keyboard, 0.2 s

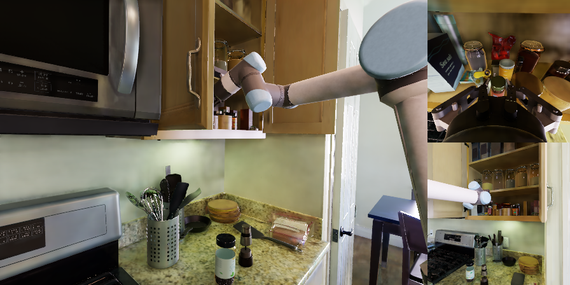R -57 -110 878, -69 46 56, 63 0 78, 36. Camera 494, 0 4 100, 100 -2 0

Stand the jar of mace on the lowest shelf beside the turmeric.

> f2 x36
